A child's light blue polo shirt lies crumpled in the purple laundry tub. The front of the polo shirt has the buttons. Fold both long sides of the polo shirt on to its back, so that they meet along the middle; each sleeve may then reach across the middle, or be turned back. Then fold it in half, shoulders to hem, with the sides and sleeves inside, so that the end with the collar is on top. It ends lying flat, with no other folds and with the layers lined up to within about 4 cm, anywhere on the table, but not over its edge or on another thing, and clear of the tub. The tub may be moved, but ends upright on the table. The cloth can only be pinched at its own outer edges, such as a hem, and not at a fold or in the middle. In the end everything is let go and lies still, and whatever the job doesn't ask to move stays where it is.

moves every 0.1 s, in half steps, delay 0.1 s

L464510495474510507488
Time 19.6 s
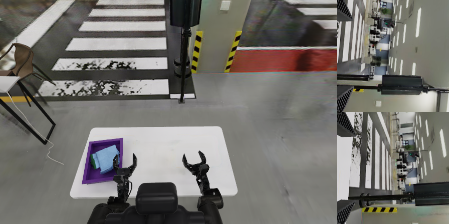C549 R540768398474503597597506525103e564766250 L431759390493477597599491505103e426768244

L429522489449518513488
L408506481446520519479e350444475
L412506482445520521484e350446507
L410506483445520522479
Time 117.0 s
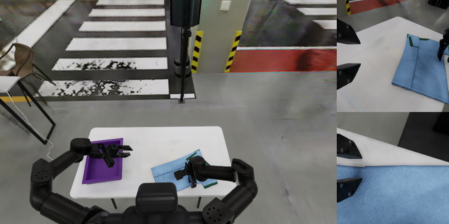C549 R545825357505598483465517592036e599717327 L437771394571563532455575452035e367692310

R500502500500500500464
R500502500500500500464
R501502496498500500475
R502502498500500500489
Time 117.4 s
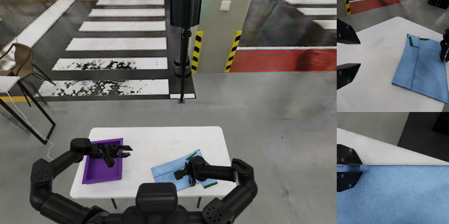C549 R545825357505599484465517592012e599717327 L437771394571563532455575452035e367692310

R500502498500500500489
R500502498500500500489
R500494498
R500484498
R502486500
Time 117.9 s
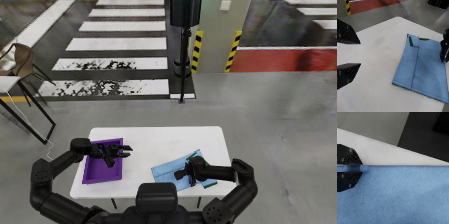C549 R545824356505598483465517592012e599717327 L437771394571563532455575452035e367692310

R499492504
R500496502
R500496502
R500496502
R500496502
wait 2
R494462519494500497490
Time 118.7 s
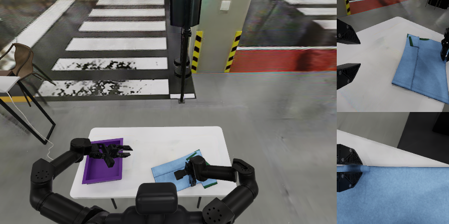C549 R545823356505598483465517592012e599716327 L437771394571563532455575452035e367692310

R487426536489500496490
R476414565489498496490
R476420567485498493490
R475440569485500493490
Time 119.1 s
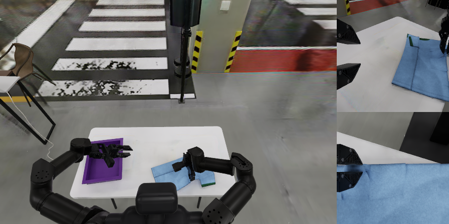C549 R542808364510595471466530589012e593711334 L437771394571563532455575452035e367692310

R475456569483500493490
R483474550487500494490
R482490554489502494490
R479502557483502493490
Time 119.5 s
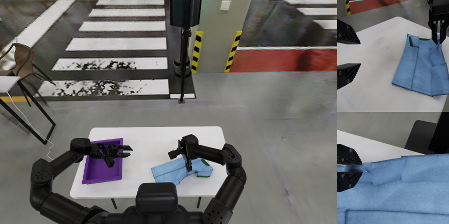C549 R539802374514592462467540585012e582709342 L437771394571563532455575452035e367692310

R478520555485500495490
R484530542491500496490
R491530527492502497490e436514519
R494518513e459498513
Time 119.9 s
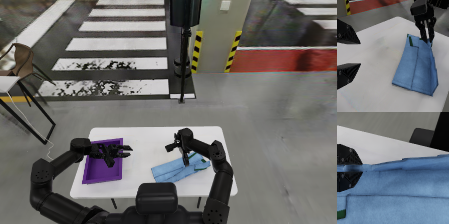C549 R535805384516587454468549581012e567713348 L437771394571563532455575452035e367692310

R501516516
R499518514
R494520509
R495518507
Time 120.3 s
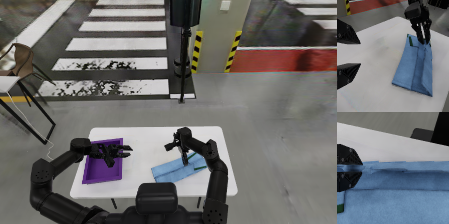C549 R534808386517587453469550581012e561715350 L437771394571563532455575452035e367692310

R497516508
R497516508
R497516508e477502504
R495514505e477500504
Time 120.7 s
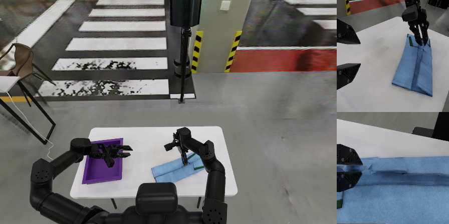C549 R533811388517586453469550581012e557717350 L437771394571563532455575452035e367692310

R503506507
R501502504
hold
hold
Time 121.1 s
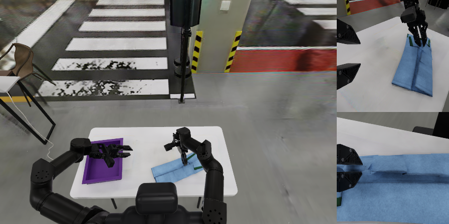C549 R533812389517586453469550581012e555717350 L437771394571563532455575452035e367692310

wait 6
R500500500500500500514
R500500500500500500509
R497482504500500500522
R496466509500500500517
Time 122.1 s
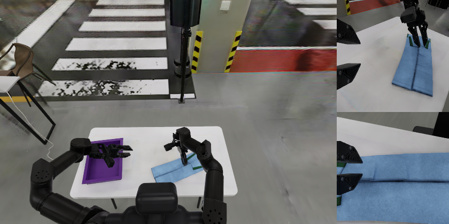C549 R533812389517587453469550581021e555716351 L437771394571563532455575452035e367692310

R501460516502494500512
R506462521504490501500
R516466525508482501500
R525470529510474502500
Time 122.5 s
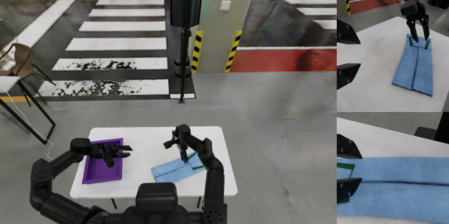C549 R533805392519588456464548580035e556713351 L437771394571563532455575452035e367692310

R535482533513464504500
R540492538515456505500
R552504538518450503500e535470496
R556514539519444506500e540472493
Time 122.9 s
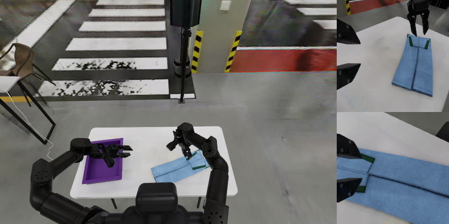C549 R540803400527592472440538570035e562708351 L437771394571563532455575452035e367692310

R565516536520442504500
R562518538520444504500
R562522538520442504500
R564524538520442504500
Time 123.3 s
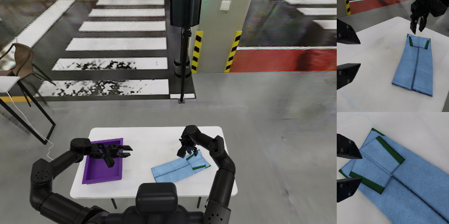C549 R552807409529596500414526543035e570703348 L437771394571563532455575452035e367692310

R566528539519442506500
R566528539519442506500
R572536540520444504500
R574544542520444504500
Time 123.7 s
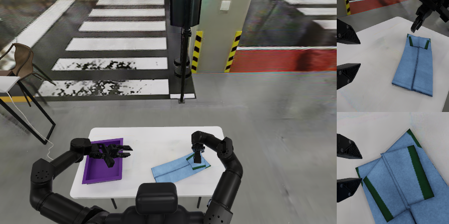C549 R564813419519594527402518504035e579701345 L437771394571563532455575452035e367692310

R547530521510468502500
R521512498e512514492
Re505508497
hold
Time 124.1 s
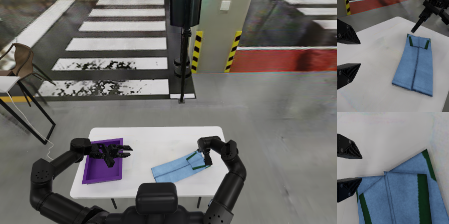C549 R572818422511593536403518486035e583703342 L437771394571563532455575452035e367692310

hold
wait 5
R496504501500494500500
R489506502500488500500
R488508500500490500500
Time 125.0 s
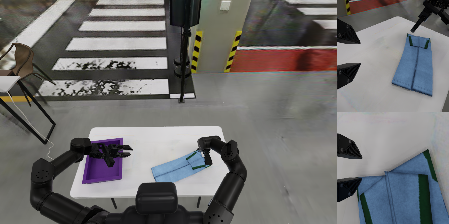C549 R571818423511593536403518484035e584703342 L437771394571563532455575452035e367692310

R488508500
R486512497
R486510497
R488510500
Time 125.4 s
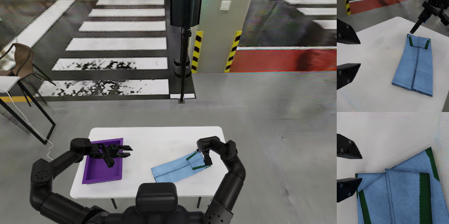C549 R569820423509593537404518481035e582704343 L437771394571563532455575452035e367692310

R487508502
R488508500
R492510499
R496512499
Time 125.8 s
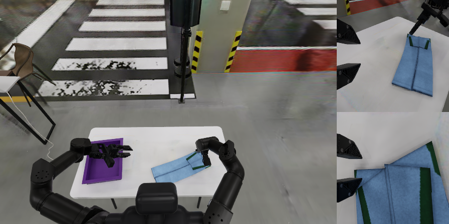C549 R568821423509593537404518481035e581705343 L437771394571563532455575452035e367692310

R496512499
R496512499
R496514499
R496514497
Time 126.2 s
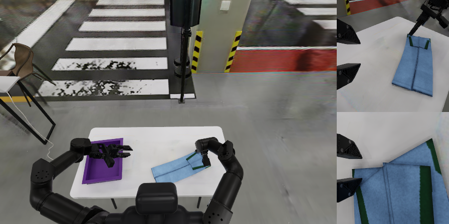C549 R568823424510592537403518481035e580706344 L437771394571563532455575452035e367692310

R500500500
R500500500
hold
hold
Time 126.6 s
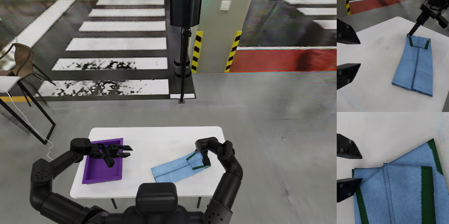C549 R568823424510592537403518481036e580707344 L437771394571563532455575452035e367692310

R498502498500500500464
R498502498500500500464
R498502498500500500475
R500502498500500500489
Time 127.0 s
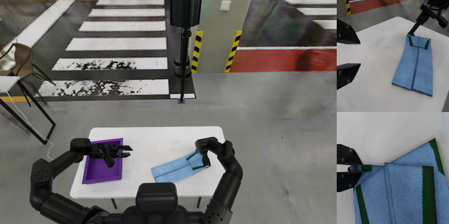C549 R567823424509592537403518481012e580707344 L437771394571563532455575452035e367692310

R500502498500500500489
R500502498500500500489
R496482497
R493460495
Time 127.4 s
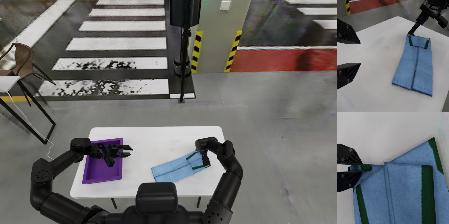C549 R567823424510592537403518481012e580706344 L437771394571563532455575452035e367692310

R488444500
R485442503
R489464504
R495486505
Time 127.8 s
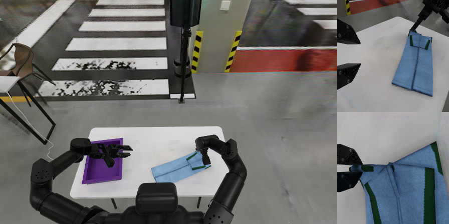C549 R566814423510593537404518481012e583701343 L437771394571563532455575452035e367692310

hold
hold
hold
R479458492512496500490
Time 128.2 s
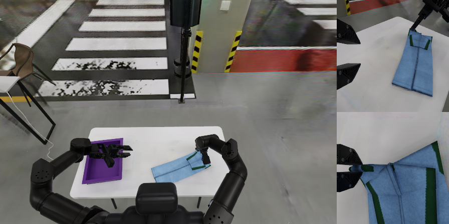C549 R565813423510592537404518481012e585699342 L437771394571563532455575452035e367692310

R459418480524490500490
R440402475526486503490
R434404474522486502490
R426412470518488499490
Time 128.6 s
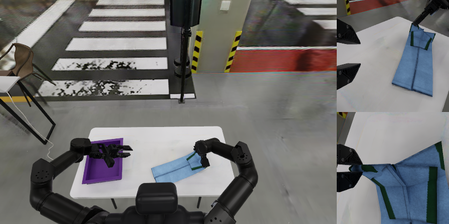C549 R558799418508586550405522478012e594694335 L437771394571563532455575452035e367692310

R422418469515488497490
R413428464511488494490
R411434465511488494490e491492506
R414452468507488495490e485498514
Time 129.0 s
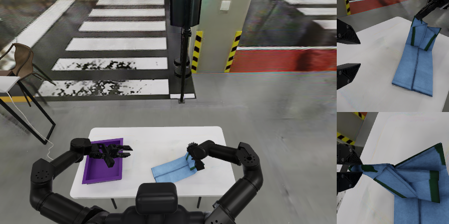C549 R541782411507579560408529473012e595689333 L437771394571563532455575452035e367692310

R427468468505492495490
R432474471505492495490
R457486482502494498490
R456492484503496496490
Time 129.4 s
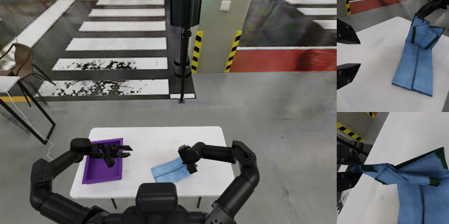C549 R530777405507578562411533469012e592688336 L437771394571563532455575452035e367692310

R443490477503498492490
R427490468503494494490
R428500471503494494490
R430510469501496494490
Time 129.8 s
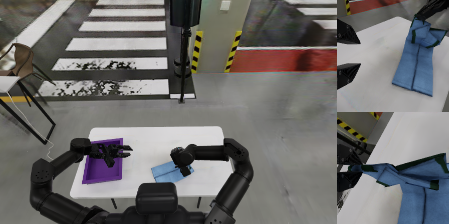C549 R519775401510576565413538469012e584688341 L437771394571563532455575452035e367692310

R428514469501496494490e443528534
R432520471503496494490e441534532
R432528473501498494490
R434530474501498492490
